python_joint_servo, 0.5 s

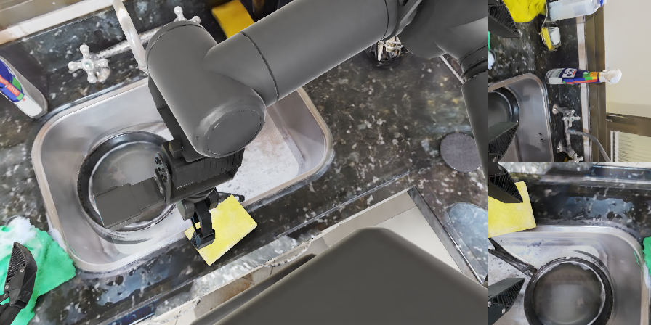R joints -106 -19 95 -114 -110 69 -12, 310 65 218, 2 24 -97, 100 0 2, 101. L joints 33 18 52 -157 45 55 -23, 371 337 314, 92 -25 -29, -26 -97 1, 108. Camera 146 24 821, 31 -15 -94, -45 -89 0
right.servo_j([-1.844, -0.336, 1.659, -1.982, -1.917, 1.211, -0.212])
right.gripper.move(0.101)
left.servo_j([0.575, 0.306, 0.911, -2.741, 0.781, 0.962, -0.409])
left.gripper.move(0.108)

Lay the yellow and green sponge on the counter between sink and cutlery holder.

right.servo_j([-1.890, -0.359, 1.652, -2.096, -1.845, 1.254, -0.088])
right.gripper.move(0.100)
